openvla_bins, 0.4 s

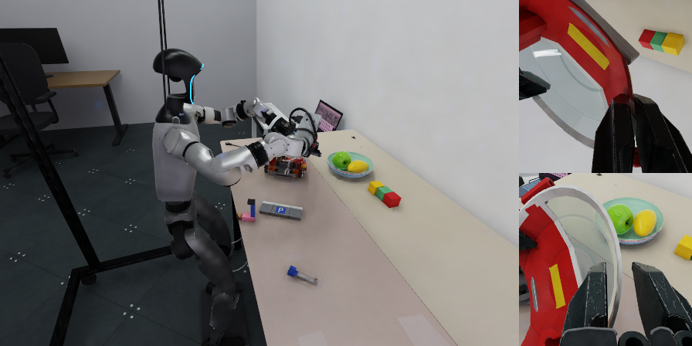R 169 -89 819, 50 -11 86, 83 34 -44, 17. L 130 -117 930, 72 66 -22, 31 -2 95, 4. Camera 587, 0 -85 -53

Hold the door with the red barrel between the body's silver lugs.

127 126 129 130 125 129 0 128 128 128 128 128 128 0
